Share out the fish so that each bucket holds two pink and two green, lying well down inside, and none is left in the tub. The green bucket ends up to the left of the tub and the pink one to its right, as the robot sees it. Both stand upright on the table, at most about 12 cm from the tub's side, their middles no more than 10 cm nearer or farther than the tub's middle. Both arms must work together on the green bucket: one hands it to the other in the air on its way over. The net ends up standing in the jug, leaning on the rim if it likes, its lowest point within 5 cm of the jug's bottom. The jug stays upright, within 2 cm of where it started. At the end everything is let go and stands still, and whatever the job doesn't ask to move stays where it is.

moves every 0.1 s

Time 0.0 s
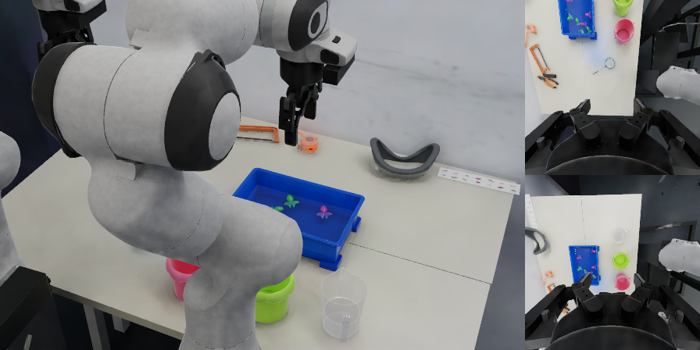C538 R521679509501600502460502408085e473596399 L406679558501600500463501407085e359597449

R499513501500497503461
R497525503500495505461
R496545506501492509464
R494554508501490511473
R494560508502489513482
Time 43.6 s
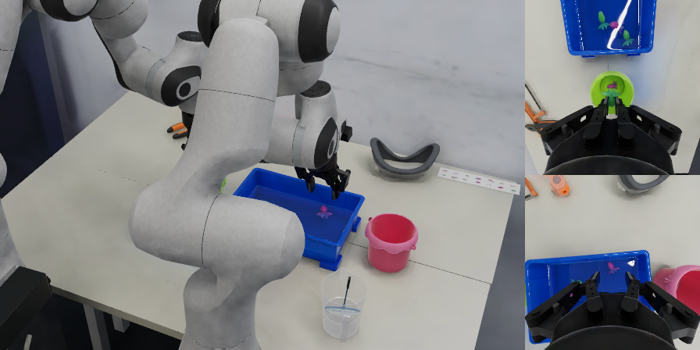C538 R540762571512597522588499453052e506618493 L465755591499600500459500409012e413612525

R502501500 L502499499
hold
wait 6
R501512502500499500500 L499513501
R503523505 L499526501
R504535508 L500541502
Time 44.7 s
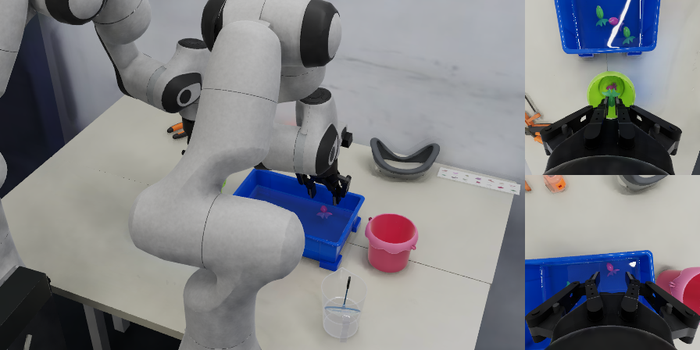C538 R541769572513597521588499453052e507622496 L465762590499600500459499409012e415615528

R505537510501499501500 L501544502
R503528508 L501533502
R503520506 L501522502
R501507503500500500460 L501508502500500500514
R499501502500500500460 L501503501500500500508
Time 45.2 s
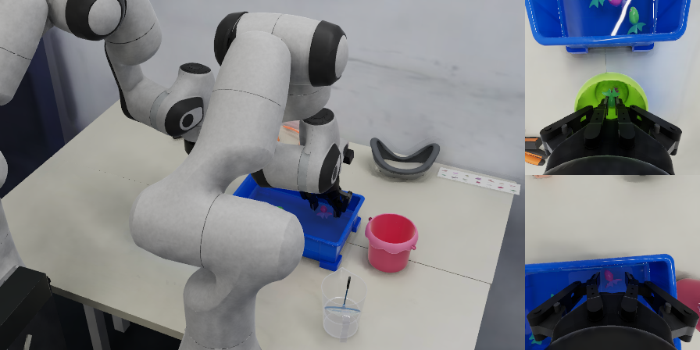C538 R542780575512597522589500454044e511632501 L465774591499600500459499409016e419624533

R500498500500500500460 L500501501500500500508
R501499500500500500460 L500501500
R500499500500500500469
R499500499500500500469
R499500499500500500469
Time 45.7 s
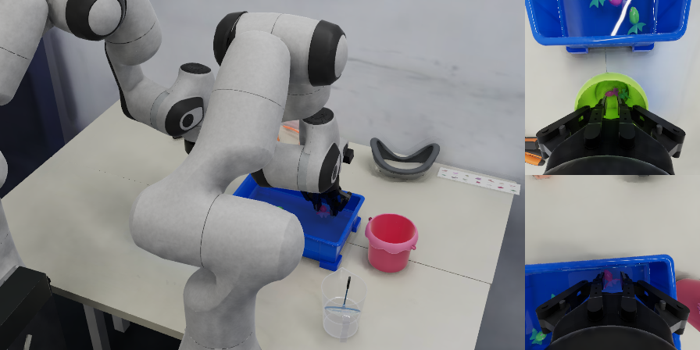C538 R542780575512597522589500454031e511632501 L465775591499600500459499409020e419625533

R500499500
hold
hold
hold
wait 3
R499488497 L500485500
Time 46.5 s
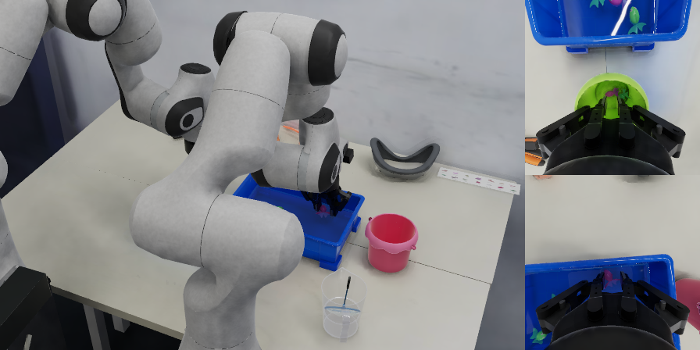C538 R542779575512597523589500454031e511630500 L465774591499600500459500409020e419623532

R497475494 L500470500
R502457484498500501490 L505450494499496501520
R507450477497500501490 L511444489498493501520
R527463468494500503490 L533472476494485501516
R541480463492499504490 L547501467492477501507
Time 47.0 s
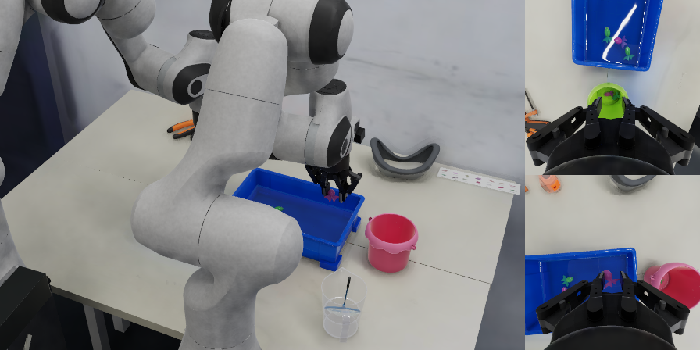C538 R548760564509598516589499454031e512615488 L474755584499600494476494403040e416613523

R551492463491499505490 L555522464491475502500
R549491466492500504490 L554518467492475501500
R541489468492500504490 L539507478493481501500
R542490469492499504490 L527505485496487501500
R534494476494499504490 L511504493498493501500
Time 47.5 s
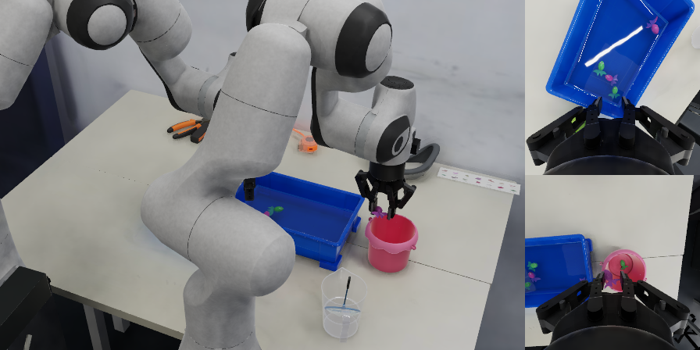C538 R572756544502600502589499454031e524611477 L495762569501599483510483402039e427622522

R525495484496500503490 L503501498
R507498495 L498498502
L498498501
L499499499
hold
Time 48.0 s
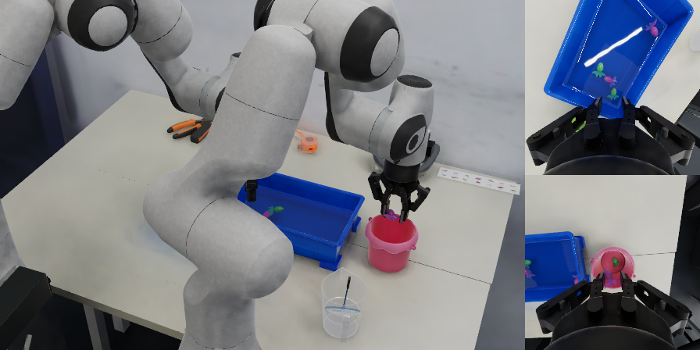C538 R576755541499600500589500454031e526612475 L496762569501598483511483402039e428623522

hold
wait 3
R501512500 L512500505504505500500
R501523500 L525500511507511500500
R501534500 L543507517511517501500
R502535501 L550516521514520501500
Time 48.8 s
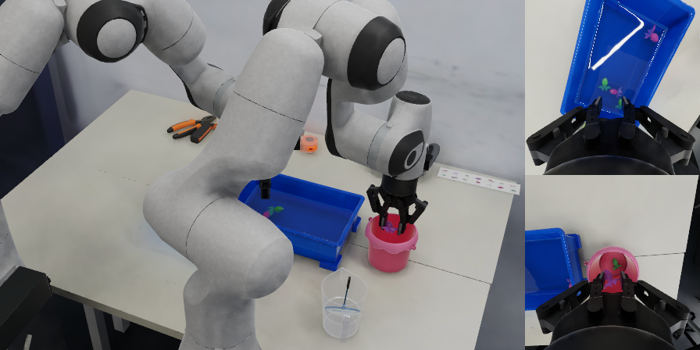C538 R576765541499600500589501454031e529617478 L508763573499600495491495401039e432628521

R502526501 L531533515509511501500
R501519502 L508545505
R501508502499500499514 L494538504
R501502501499500499509 L501523504
R501499501500500500509 L505506499499500499460
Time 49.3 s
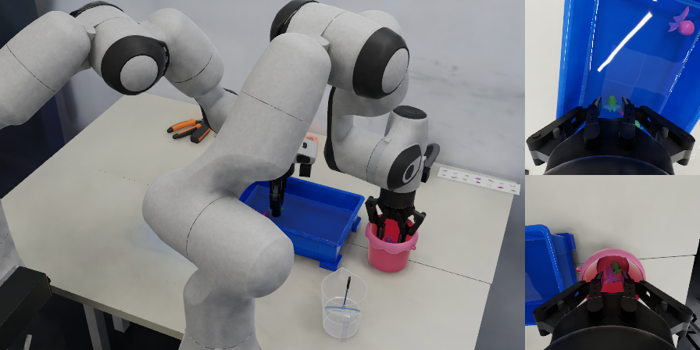C538 R576772541500600499589500454038e532622482 L512779576499600500486500401037e439643523

L502502499500500500460
L500501500500500500464
L500501500500500500474
L500501500500500500483
L500501500500500500486
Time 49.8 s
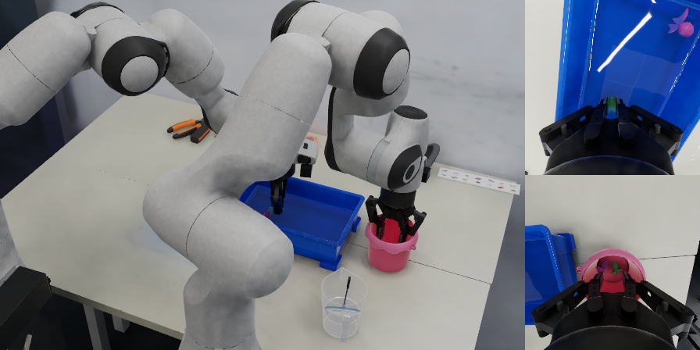C538 R576772541499600500589500454039e531621481 L513780576499600500486500401014e439642522

L500501500500500500486
L500501500500500500486
hold
R500487500 L500487500
R500474500 L500473500
R490457501498502497500 L489455503
R480452502495505495500 L476447505
R458476507491510488500 L455464510
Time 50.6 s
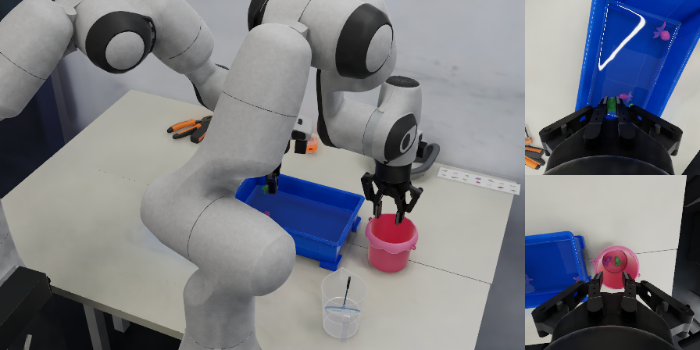C538 R571755543504600495586494449039e522612479 L507762578499600500486500401014e433630521

R447501510488514484500 L442482513
R441519512486515481500 L437494515
R445515513486515482500 L440491515
R454507514488515483500 L444486512
R454508512488515484500 L444488512
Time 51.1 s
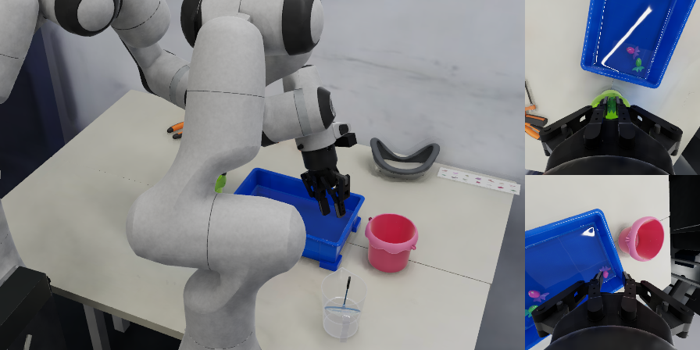C538 R541760549527590466562457434039e499616493 L475757588499600500486500401014e420616523

R464509509491511487500 L457492509
R474506509493507490500 L470494507
R492501504497504496500 L490496501
L498498499
R503501501 L502499498
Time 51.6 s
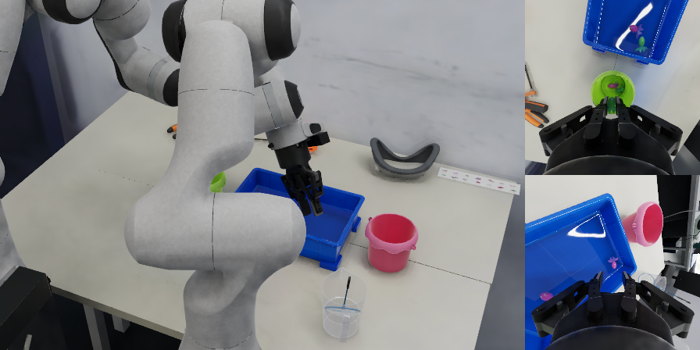C538 R532762552532583455550445434039e491623499 L465755591499600500486500401014e414612524

L501499499
R499501501
hold
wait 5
R501501496503495502495 L500512500
R501501491505490504495 L500525499
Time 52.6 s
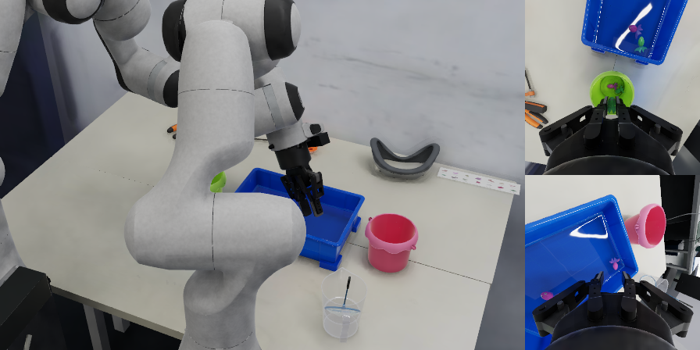C538 R532763552533585459555447435036e492623499 L465757590499600500486500401014e415614525

R507513481507487506500 L500540501
R513525477506487507500 L501544502
R517535481504493504500 L502533503
R515535487 L502522502
R508525496 L502508502500501500514
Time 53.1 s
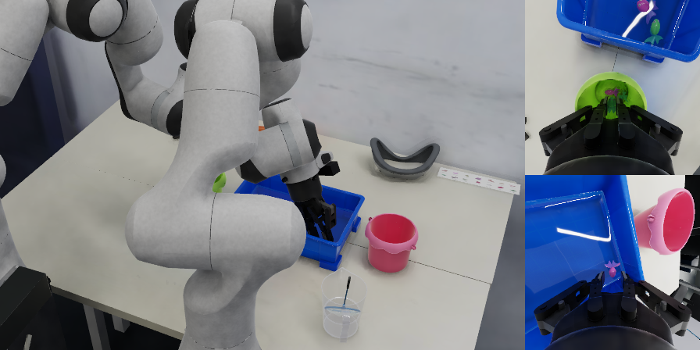C538 R538776542532590469566456439034e496623499 L465774590499600500486500401014e420624531

R505517497 L501503501500501500508
R504506499500500500466 L501500501500500500508
R502501501500500500466
R500500501500499500469
R499500500500499500478
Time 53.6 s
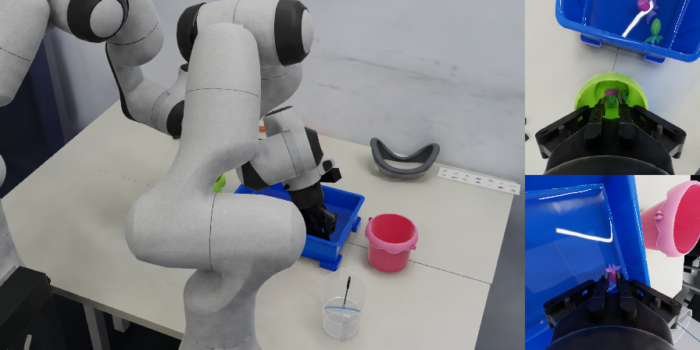C538 R539779542532590470566456439013e497626501 L465774590499600500486500401022e420624531

R500500500500500500487
R500500500500500500488
R500500500500500500488
R500500500500500500488
R496489503 L500487501
R491477507 L500472501
R492458511501500501490 L505452497500496500520
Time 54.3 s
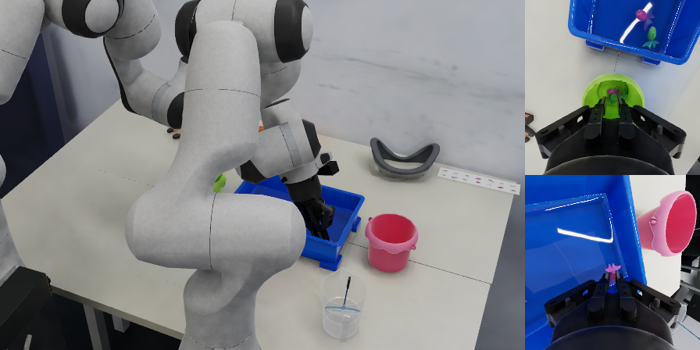C538 R537773545532590470566456439012e497622498 L466767591499600500487500401024e420621529

R496449512502500503490 L509444493500491500520
R523462503506500508490 L525468485500480500516
R546479495509500513490 L536494480500471501507
R562494489511500515490 L543515479501469501500
R558494493511500514490 L543512482501469501500
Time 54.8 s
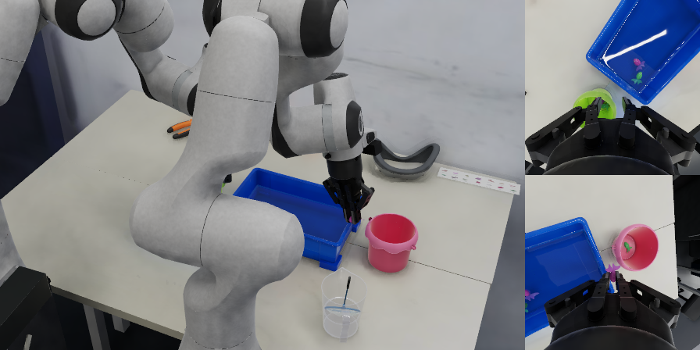C538 R557759543517597484572477434012e510611485 L482758581500600500532500405042e424617518

R547490497511500513490 L539506485501469500500
R546491497510500513490 L539507484500469501500
R538494496508500510490 L541509482500470501500
R527496499506500507490 L540509483500471501500
R505500503503499504490 L529505489501477500500
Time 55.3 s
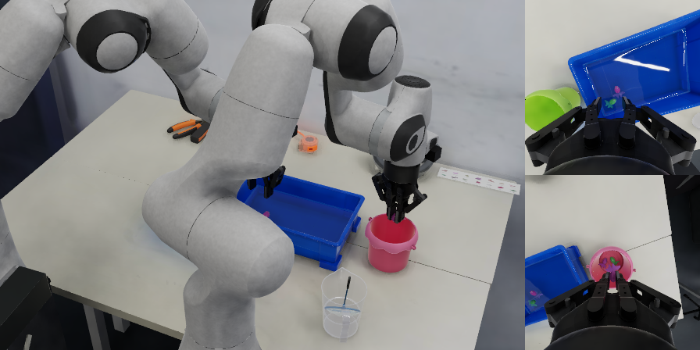C538 R577755541501600499573499432012e525611475 L503762571500600499578500437042e435624511

R499500503 L520504493501484501500
L507502498500492501500
hold
L498499502
L498499501
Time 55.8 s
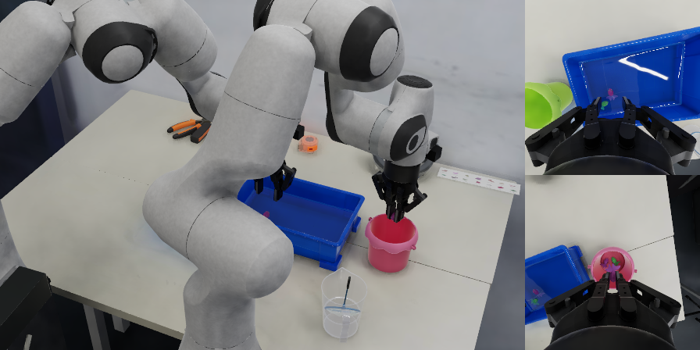C538 R577755541500600499574500432012e526612475 L506762569499600500584501446042e438627509

hold
hold
hold
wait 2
R500514500 L499510501500494500500
R500527500 L498520502500487500500
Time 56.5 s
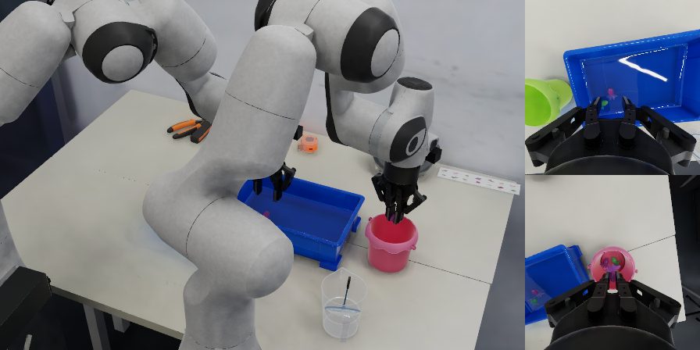C538 R576758541499600499574500432012e527613476 L505764569499600499587501451042e438628509

R500540500 L498534503501488500500
R502543500 L500540503501491499500
R502531501 L502532501500495499500
R502522502 L503522500
R501508501500500499514 L503508501500500500460
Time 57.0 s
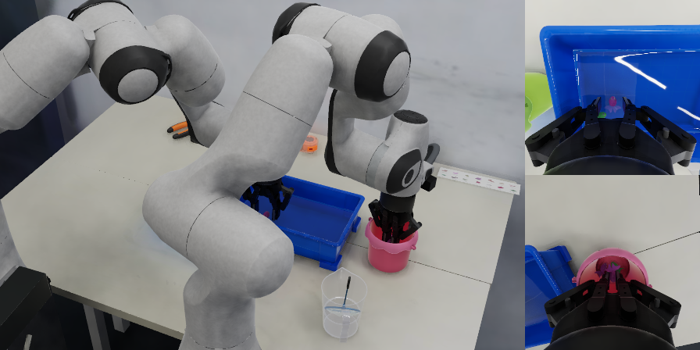C538 R576775541499600500574500433012e533624483 L505779570499600500592501461040e443638511

R501502500500500499508 L502502501500500500460
R501499500500500499508 L501501500500500500462
L501501500500500500471
L501501500500500500481
L501501500500500500486
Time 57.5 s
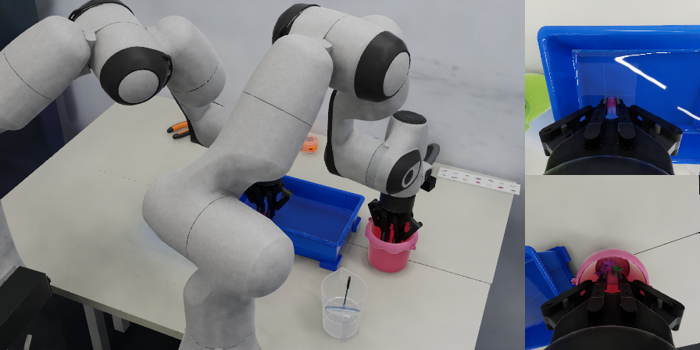C538 R576775541500600499574500433020e532624483 L505780570499600500592501461014e443638511

L501501500500500500486
L501501500500500500486
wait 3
R500485500 L501488500
R500470500 L501476500
R492450502499503501515 L491457503
R483443504498505502515 L480448506
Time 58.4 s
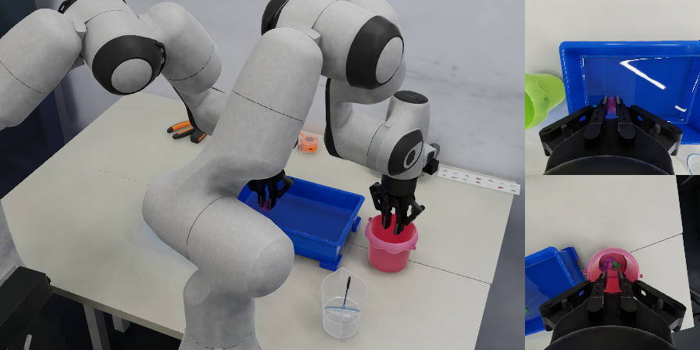C538 R575760542500600499572499431027e527616479 L504768571500600500592500461014e440631510

R460467511496512503511 L461461515
R442495517494519504500 L450479520
R432515521493520505500 L442493523
R438511521493520504500 L445491523
R444504520493520504500 L449487520
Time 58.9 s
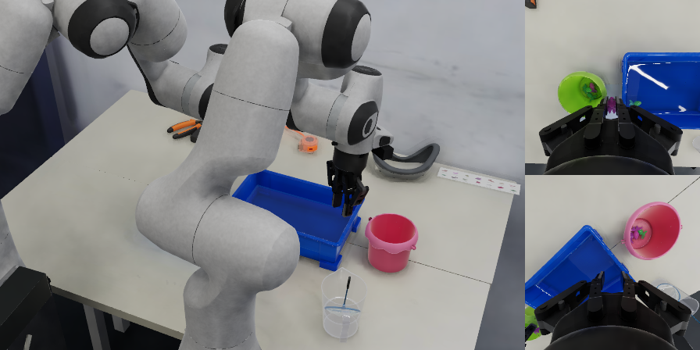C538 R545757552491599490544495410034e515612483 L479758584499600500592501461014e429618514

R441505521494520505500 L451488519
R437510521494520505500 L461492514
R438509521494520505500 L472494510
R440507521494519504500 L489497503
R441506521494519505500 L497499499
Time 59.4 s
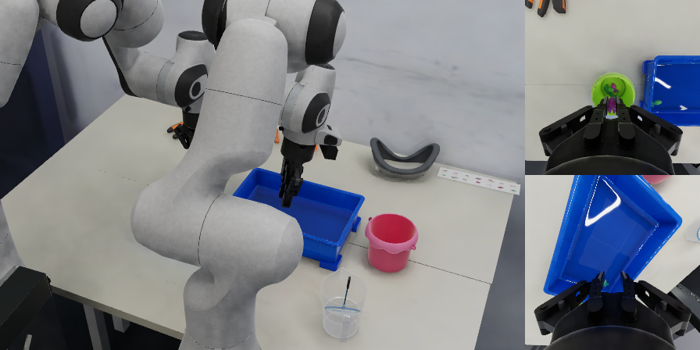C538 R513761563478596485509486401034e507616491 L465755591499600500592501461014e422614517

R455506516495515504500 L500499497
R467505513496510503500 L499499498
R486502506498505502500 L498499500
R495500503
hold
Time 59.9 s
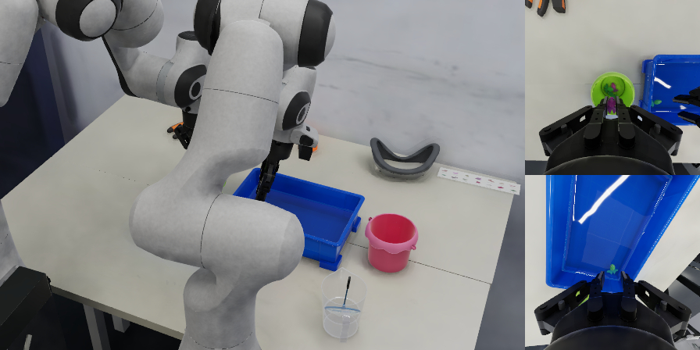C538 R502762568474595484497482402034e504619495 L465755591499600500592501461014e422614517

hold
hold
hold
hold
hold
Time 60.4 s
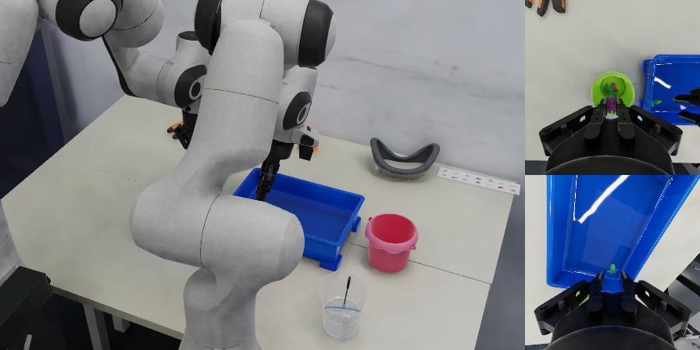C538 R502762568473595484497482402034e505620495 L465755591499600500592501461014e423615517

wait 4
R497508498505495500510 L500513499
R495516497510489500510 L500526498
R490532495512489500507 L501540500
R488540495511490501500 L503543502
R491535498507494501500 L503533503
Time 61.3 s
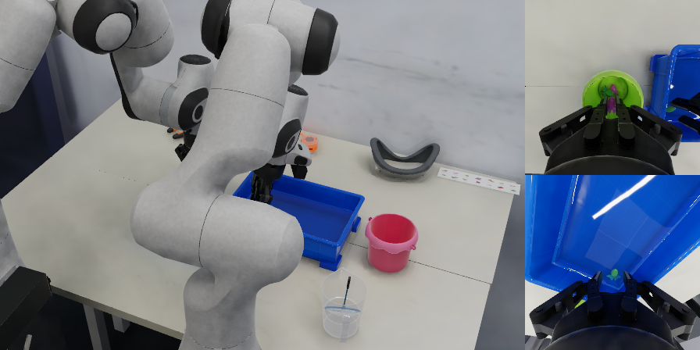C538 R497776566474596494514498401044e507624497 L464770590498600500592501461014e427622522

R495524499 L502523502
R498507501500500500460 L502509502500500499514
R499501501500500500460 L502503501500500499508
R500500500500500499460 L501500501500500499508
R500500500500500499468
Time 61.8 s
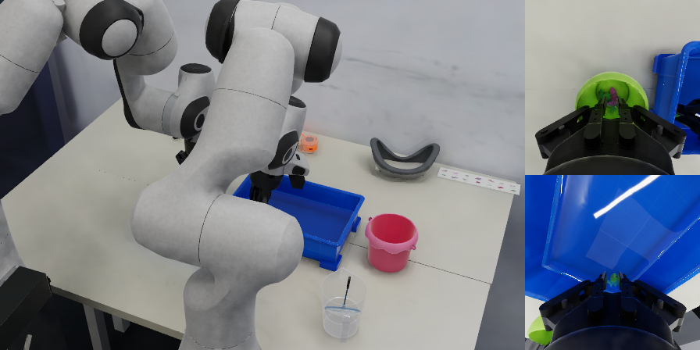C538 R496780566474596495515499401019e508628500 L465774590499600500592501461022e429626524

R500500500500500499477
R501500500500500500485
R501500500500500500487
R501500500500500500487
R501500500500500500487
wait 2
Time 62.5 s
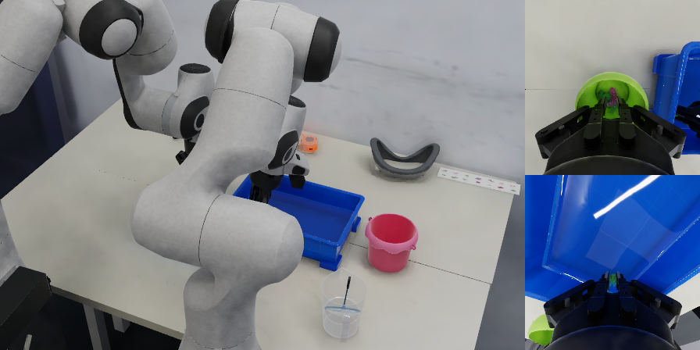C538 R496780566474596495514499401013e508627499 L465774590500600500592500461022e428625524

hold
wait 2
R503486500 L500489500
R507472501 L500479500
R521455498500500499490 L499461500
R532450494500500498490 L498452499
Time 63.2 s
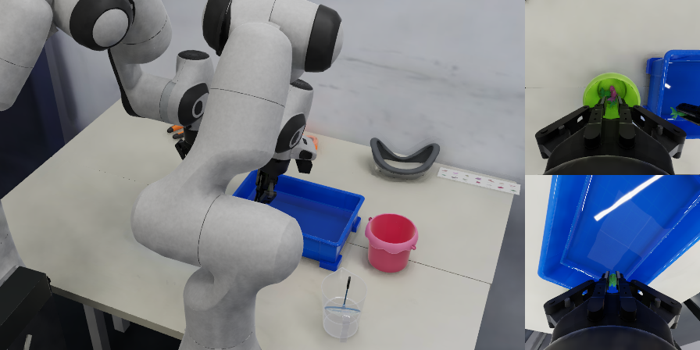C538 R503767567475597496514499401013e508620494 L465763590501600500592499461022e425619521

R549468486500500496490 L496446500500500501540
R557486481501500495490 L493447500500500502540
R561498479501500494490 L489451502500500502540
R560496480501500494490 L489454503500499501540
R559491482501499494490 L490465502500499501540
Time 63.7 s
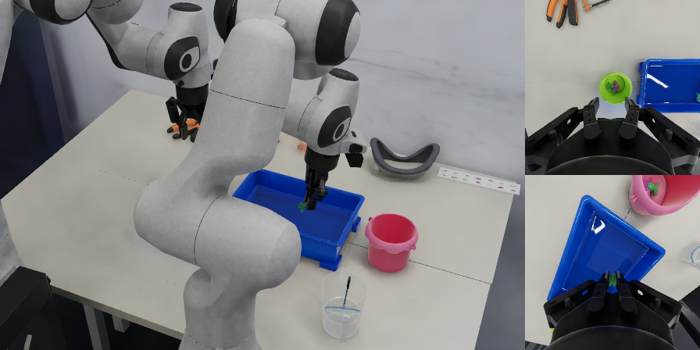C538 R534759556485599497514499401013e513612485 L462737592500600500592500461056e413605512

R559492481501499494490 L492475501500500501533
R560494480501500494490 L497491500500500501525
R560494481501500494490 L499499500500500501516
R558494482501500494490 L499502500500500501507
R558494483501500495490
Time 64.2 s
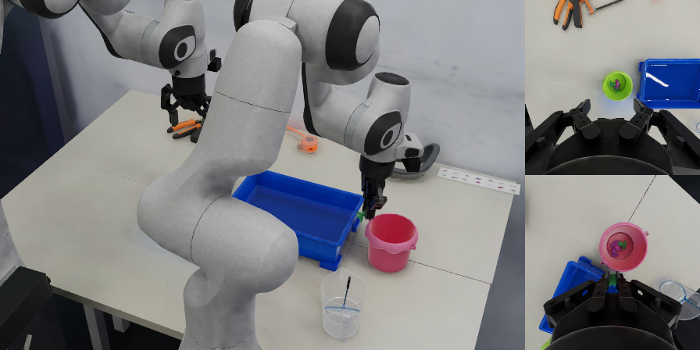C538 R566756545496600498514499401013e520611479 L461733592500600500592500461085e410602510

R544496488501500496490
R532498492501500497490
R512500498
hold
R498500502
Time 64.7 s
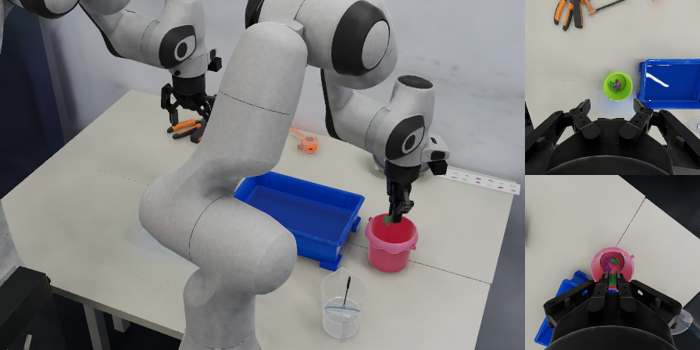C538 R577755541500600499514499401013e523612478 L461733592499600500592500461085e410602510

hold
hold
hold
hold
R501513500
R501526499
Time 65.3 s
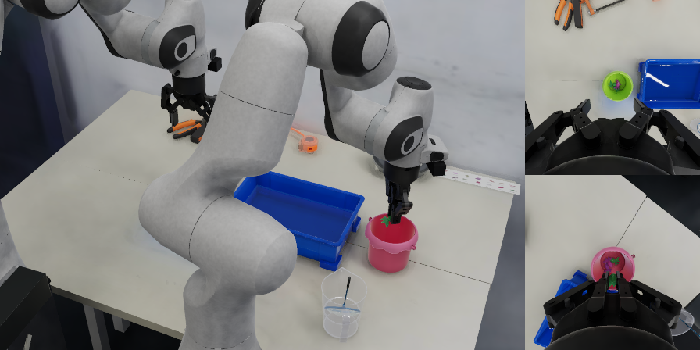C538 R576758541500600499514499401013e524613479 L461733592499600500592501461085e410602510

R501540499
R500543501
R500532502
R500522502
R501507501500500500514
